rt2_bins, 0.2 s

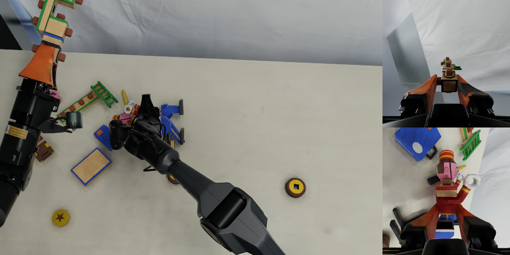R 470 90 71, 62 2 -78, 78 9 62, 39. L 403 234 440, 90 -24 37, 43 25 -87, 42. Camera -17 -42 989, 46 2 -89, 4 -100 0

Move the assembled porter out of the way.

0 136 123 145 131 125 124 255 128 128 128 128 128 128 255
